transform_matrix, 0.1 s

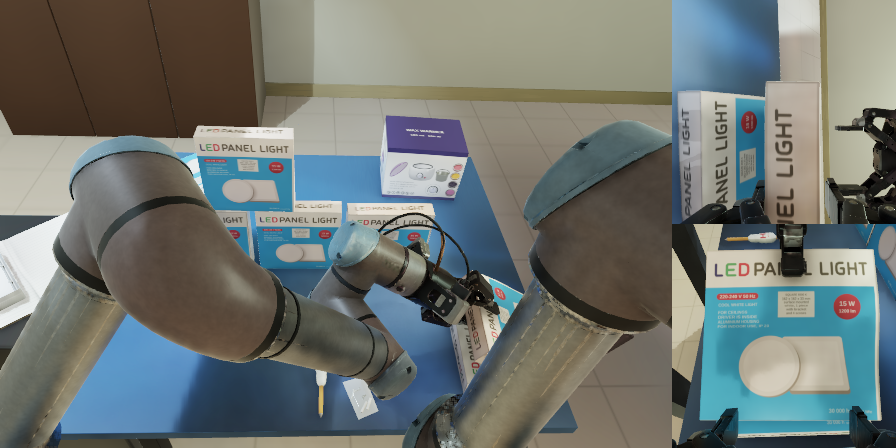R 379 -495 108, 4 55 -84, 100 -8 -1, 87. L 391 -344 127, -6 -83 -55, -4 -55 84, 48. Camera -116 -31 837, 72 -5 -69, -3 -100 4
right matrix: 0.071 0.997 0.037 0.379 0.833 -0.079 0.547 -0.495 0.548 -0.008 -0.836 0.108; gripper: 0.087
left matrix: 0.997 -0.038 -0.062 0.391 -0.073 -0.547 -0.834 -0.344 -0.002 0.837 -0.548 0.127; gripper: 0.048

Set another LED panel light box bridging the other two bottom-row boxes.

right matrix: 0.070 0.997 0.038 0.378 0.835 -0.079 0.545 -0.503 0.547 -0.007 -0.837 0.116
left matrix: 0.997 -0.039 -0.062 0.390 -0.073 -0.547 -0.834 -0.349 -0.001 0.836 -0.548 0.141; gripper: 0.037
